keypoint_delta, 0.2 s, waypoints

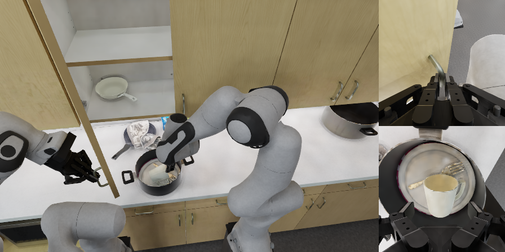R -124 987 720, -25 97 2, 41 12 -90, 85. L -324 702 458, 64 77 -4, -6 0 -100, 8. Camera 1149, 0 71 71, 100 0 0

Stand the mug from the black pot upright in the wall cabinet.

R494509502501503492490496496 L500500500500500508500500492
